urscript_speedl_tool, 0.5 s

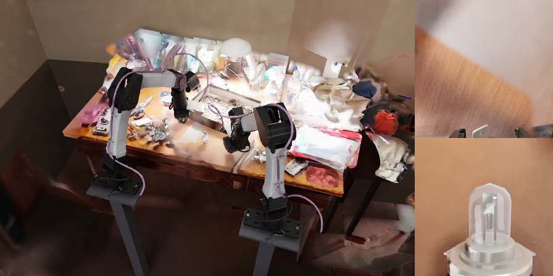R 102 1006 999, -19 91 37, 91 2 41, 21. L -111 943 1128, 5 99 16, 9 15 -98, 22. Camera 1038, 0 68 73, 100 0 0

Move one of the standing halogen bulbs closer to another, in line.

speedl(in_tool([-0.004, 0.000, 0.011, 0.00, 0.00, 0.01]), a=5) # right
rq_move(215) # right
speedl(in_tool([-0.002, 0.046, 0.004, 0.10, -0.15, 0.65]), a=5) # left
rq_move(212) # left
